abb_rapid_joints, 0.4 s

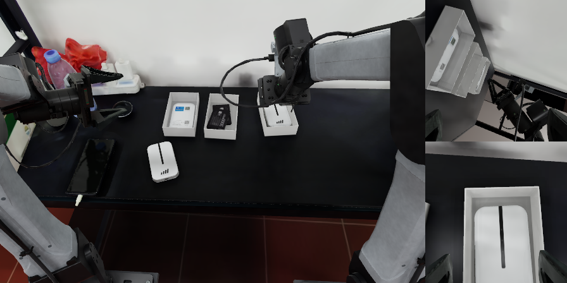R joints 15 106 69 -19 5 7, 448 -120 80, 56 7 -82, 12 -99 0, 67. L joints 28 101 58 -21 72 -40, 380 253 145, 57 -77 -28, 35 -8 93, 81. Camera -89 0 563, 63 6 -78, 5 -100 -3
T_ROB_R: MoveAbsJ [15.5,106.2,69.1,-18.8,4.8,7.0], vmax, fine, tool0;
T_ROB_R: g_MoveTo 67.3;
T_ROB_L: MoveAbsJ [28.4,101.3,57.8,-21.0,71.6,-40.2], vmax, fine, tool0;
T_ROB_L: g_MoveTo 81.1;

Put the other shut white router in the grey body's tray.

T_ROB_R: MoveAbsJ [34.3,98.3,66.3,-24.7,12.5,18.3], vmax, fine, tool0;
T_ROB_R: g_MoveTo 77.7;
T_ROB_L: MoveAbsJ [27.9,104.2,57.8,-20.7,72.5,-38.5], vmax, fine, tool0;
T_ROB_L: g_MoveTo 82.3;
